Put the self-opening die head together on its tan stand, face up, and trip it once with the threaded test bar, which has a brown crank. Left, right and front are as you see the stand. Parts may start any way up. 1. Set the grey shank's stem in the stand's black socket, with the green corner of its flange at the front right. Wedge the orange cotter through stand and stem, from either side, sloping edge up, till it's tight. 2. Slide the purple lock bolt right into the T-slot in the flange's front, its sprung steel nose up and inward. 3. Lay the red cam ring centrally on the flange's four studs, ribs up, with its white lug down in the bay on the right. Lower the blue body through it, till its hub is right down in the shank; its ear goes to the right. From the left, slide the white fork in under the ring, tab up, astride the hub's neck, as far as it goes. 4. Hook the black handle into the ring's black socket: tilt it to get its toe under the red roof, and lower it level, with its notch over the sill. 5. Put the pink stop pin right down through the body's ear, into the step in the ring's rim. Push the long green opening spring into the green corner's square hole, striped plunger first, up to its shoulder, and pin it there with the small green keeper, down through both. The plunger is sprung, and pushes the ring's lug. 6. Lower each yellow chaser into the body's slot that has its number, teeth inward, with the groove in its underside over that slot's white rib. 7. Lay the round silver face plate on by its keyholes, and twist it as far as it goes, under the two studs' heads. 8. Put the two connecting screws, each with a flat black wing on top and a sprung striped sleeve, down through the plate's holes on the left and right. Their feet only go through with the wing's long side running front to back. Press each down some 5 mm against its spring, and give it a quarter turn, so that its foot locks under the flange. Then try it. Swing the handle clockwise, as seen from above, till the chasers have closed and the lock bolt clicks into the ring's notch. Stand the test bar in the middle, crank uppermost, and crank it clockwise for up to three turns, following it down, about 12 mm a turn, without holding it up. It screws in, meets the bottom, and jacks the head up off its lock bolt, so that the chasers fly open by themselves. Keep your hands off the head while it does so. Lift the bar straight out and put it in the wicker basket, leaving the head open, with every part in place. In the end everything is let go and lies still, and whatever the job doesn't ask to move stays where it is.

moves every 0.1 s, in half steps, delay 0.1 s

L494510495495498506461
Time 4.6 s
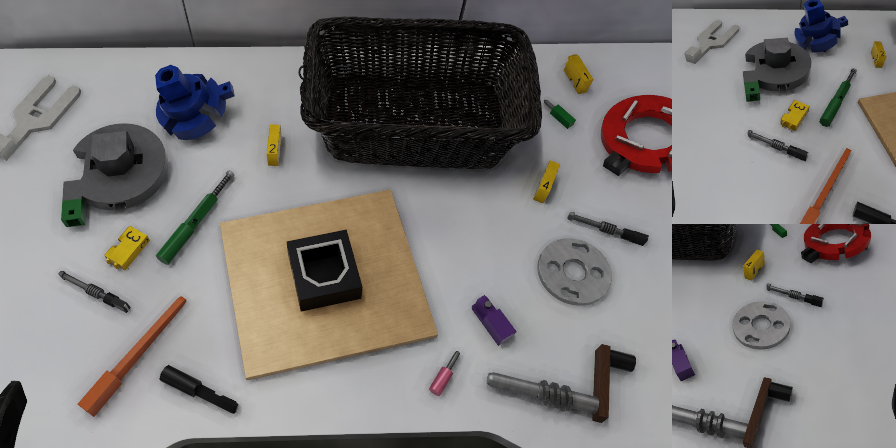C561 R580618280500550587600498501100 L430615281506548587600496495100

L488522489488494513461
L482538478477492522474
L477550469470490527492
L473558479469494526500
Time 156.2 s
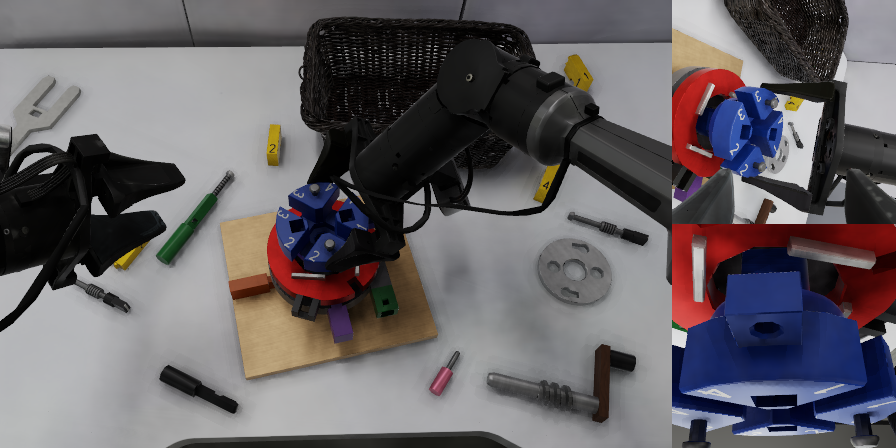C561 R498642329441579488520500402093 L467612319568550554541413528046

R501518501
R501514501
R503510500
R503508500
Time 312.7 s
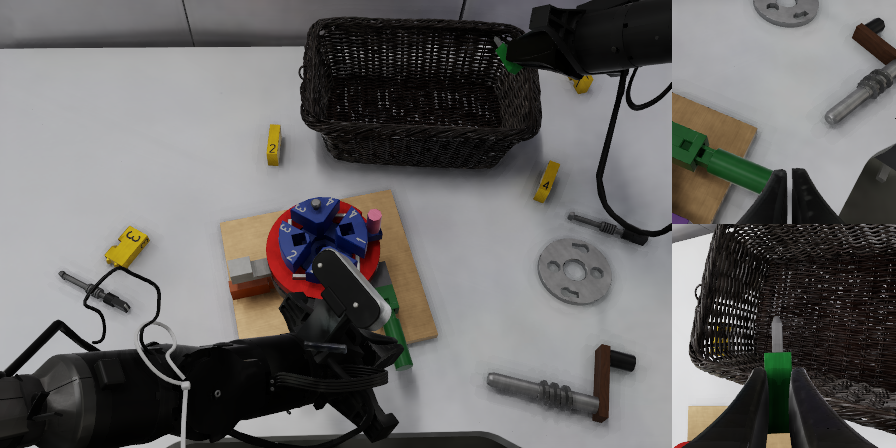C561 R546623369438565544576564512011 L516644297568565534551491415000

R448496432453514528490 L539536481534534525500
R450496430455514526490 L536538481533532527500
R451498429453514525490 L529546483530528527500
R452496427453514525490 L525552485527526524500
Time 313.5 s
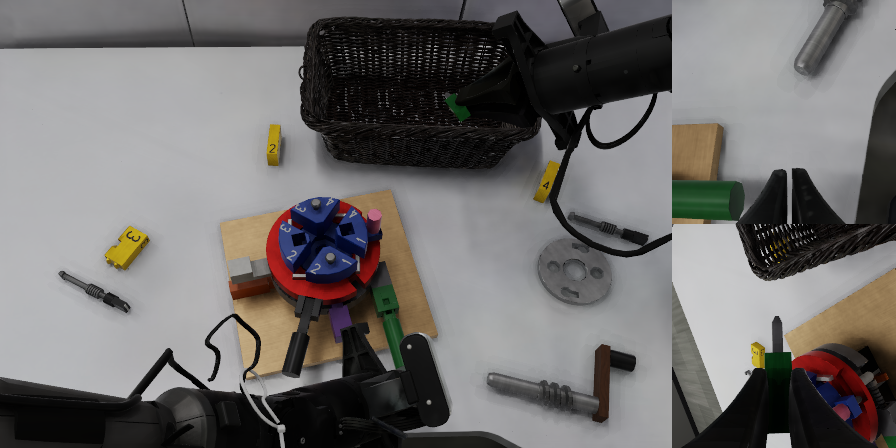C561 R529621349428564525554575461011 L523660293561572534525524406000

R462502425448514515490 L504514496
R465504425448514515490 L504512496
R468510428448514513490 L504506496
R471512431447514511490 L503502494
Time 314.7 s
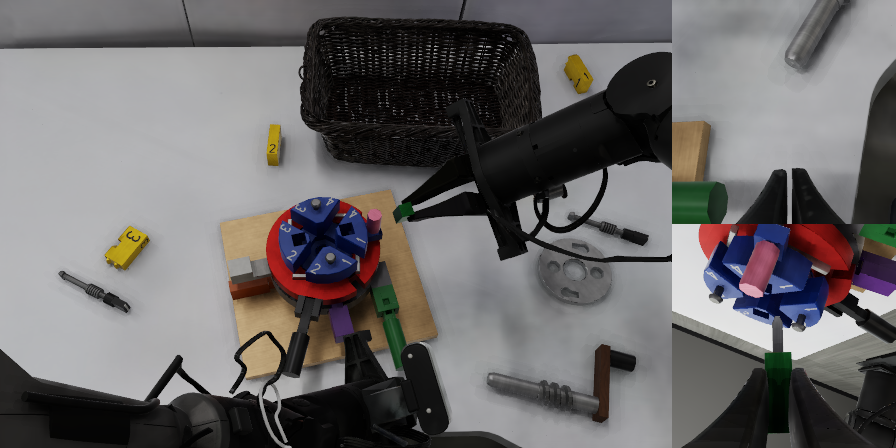C561 R518631325424564495529528409011 L523662292561572534525524406000

R491556454453510495490
R494550459459508495490
R497536468470504497490
R497534473479502497490
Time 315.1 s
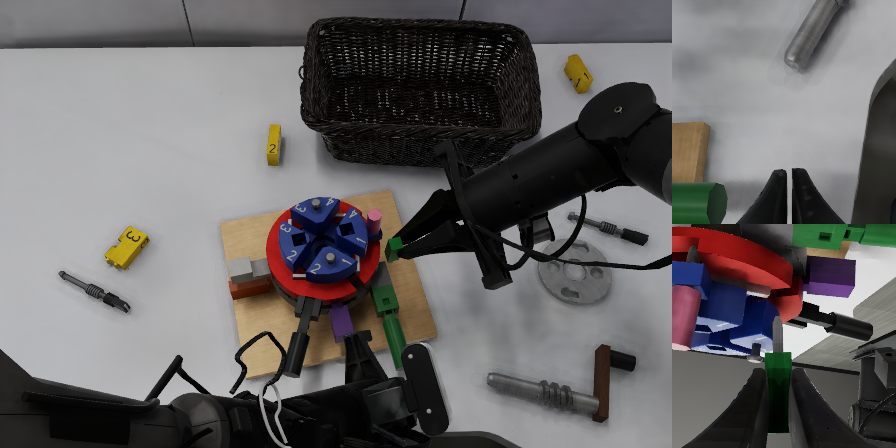C561 R516638320425565487525509404011 L523662292561572534524524406000

R499532477483500498490
R499532480486500498490
R501528484489502498490
R501526487490502499490
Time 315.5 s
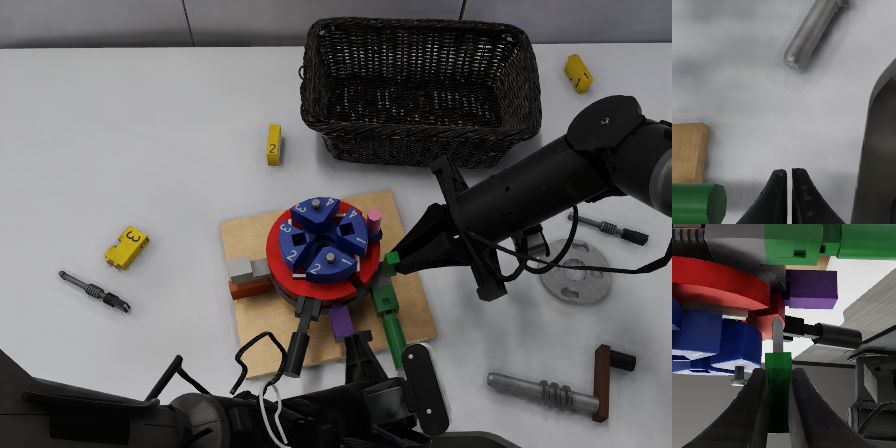C561 R516642318425565484524504403011 L523662292561571534524524406000

R501526487493500499490
R502528489494500500490
R502528489
R501522490
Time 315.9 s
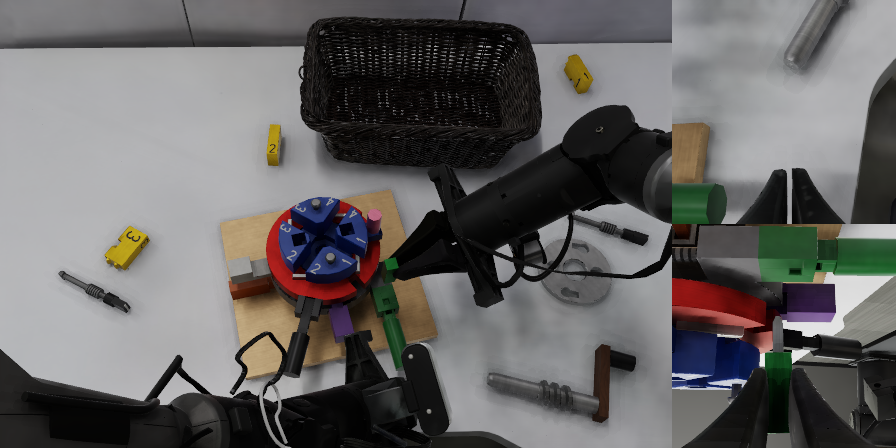C561 R516644318425564484524504403011 L523662292561571534524524406000

R502516491493500499490
R502512491493500499490
R502510489493500499490
R504508490
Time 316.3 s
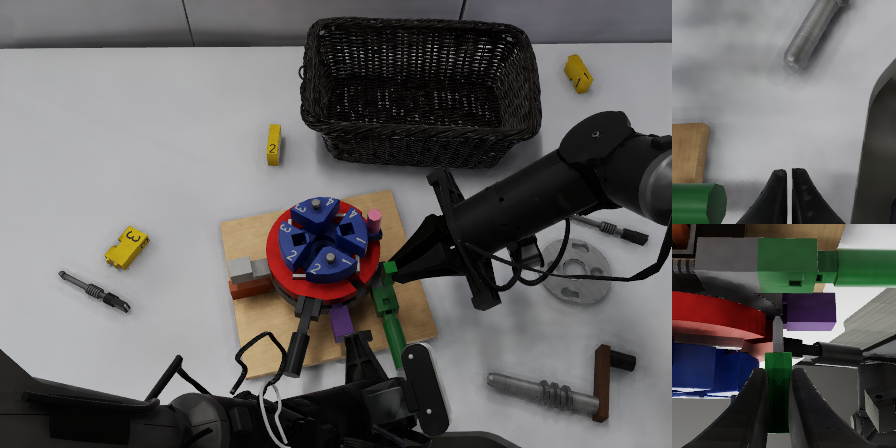C561 R516645318425564484524503403011 L523662292561571534524524406000

R504508490
R502508489
R502508489
R504508490
R502508489
R502508489
R504508490
R504508490
R504508490
R502508489
R502508489
R502508491
R502506491
R502506491
R502506491
R502506491
R502506491
R502506491
R501504493
R501502496
hold
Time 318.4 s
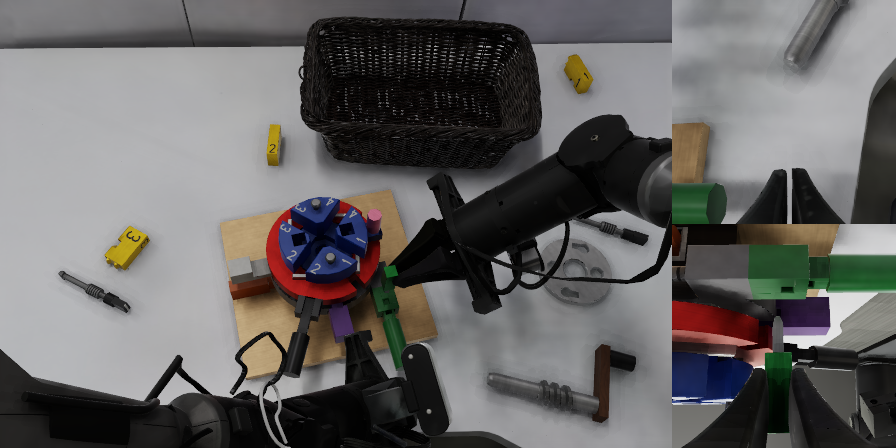C561 R516646317425565483524502403011 L523662292561571534524524406000

hold
L499498507499500499500
R500500497 L498498514
L495500520
L496500523
L497500521
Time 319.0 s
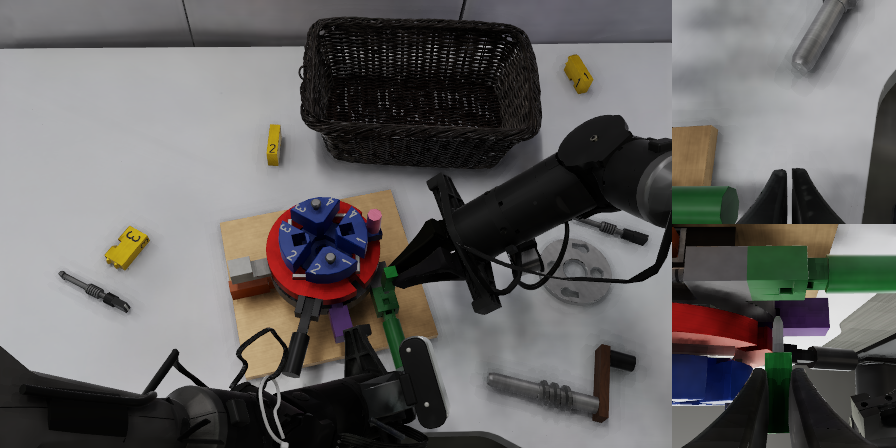C561 R516646317425564483524502403011 L523662294562571534524524406000

L498500520
L498498520
L500498521
L501498520
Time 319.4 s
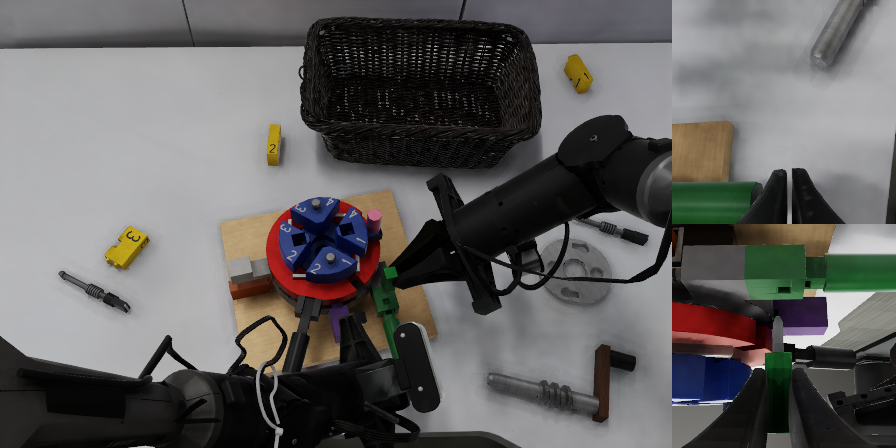C561 R516646317425564482524501403011 L522662297562571534524524406000

L501498520
L501498520
L500498521
L500498524
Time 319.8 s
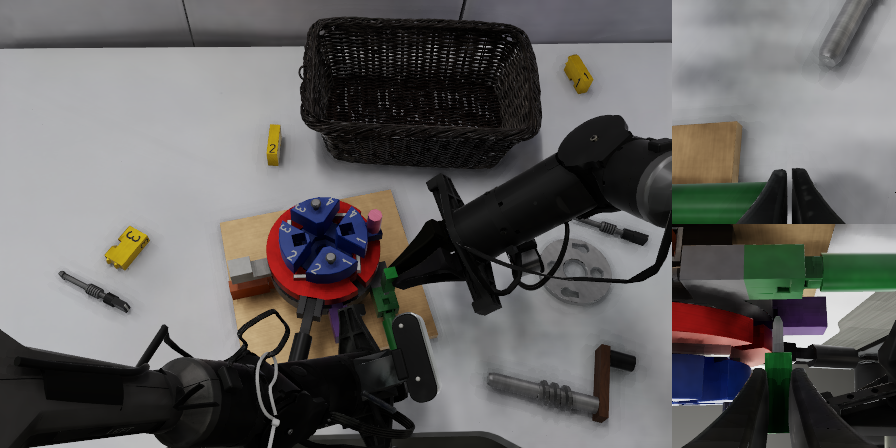C561 R516646317425564482524501403011 L522662298562572532522523405000

L500498527
L499498528
L499498531
L496498534501494499500
